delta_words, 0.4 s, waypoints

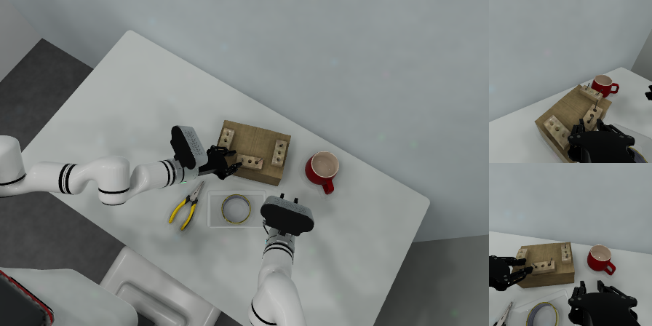R 114 805 140, 21 74 63, 95 1 -32, 29. L -23 831 256, 69 64 33, 44 -1 -90, 30. Camera 986, 1 96 28, 100 -1 0

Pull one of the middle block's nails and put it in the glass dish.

R right 0 open 1 L right 23 down 12 away 8 tipaway 2 cw 1 tipright 4 open 1
